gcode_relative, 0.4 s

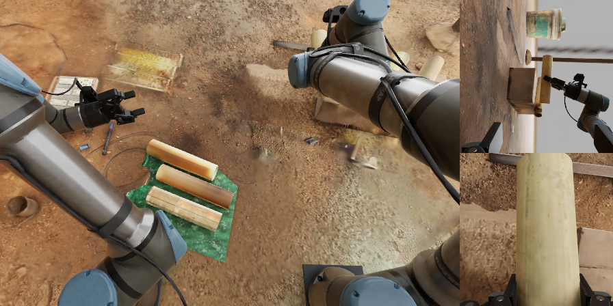R 697 -284 195, 41 -2 -91, -4 -100 0, 55. L 549 311 172, 34 -94 0, 0 0 100, 87. Camera 72 -4 825, 42 2 -91, 2 -100 -2

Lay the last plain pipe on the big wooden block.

T1 G91 G1 X-26.8 Y-90.8 Z5.3 A-0.1 B0.1 C-22.7 S15.6
